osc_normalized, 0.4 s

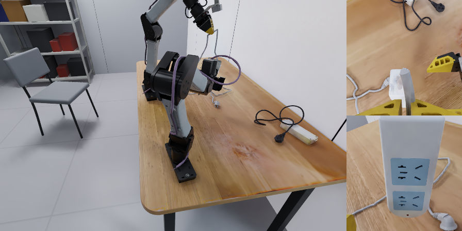R 260 -18 218, 55 80 -24, 79 -59 -16, 84. L 279 60 420, 51 -45 -73, -61 -79 6, 5. Camera -176 -779 585, 25 78 -57, 95 -30 1

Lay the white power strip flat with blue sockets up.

[0.133, 0.186, -0.058, 0.003, 0.013, -0.002, -0.78, 0.000, 0.000, 0.000, 0.000, 0.000, 0.000, 1.00]
